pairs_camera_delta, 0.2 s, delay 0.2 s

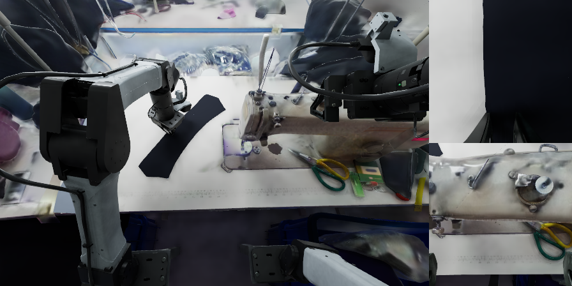R 236 -65 329, -4 2 100, 100 -1 4, 98. L -161 -45 638, -6 54 84, 84 48 -24, 19. Camera 561, 2 -47 -88

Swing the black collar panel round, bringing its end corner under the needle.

L: position x=-2 y=-1 z=+1 rotation rx=+0.1 ry=-0.3 rz=+0.2 grip=-18
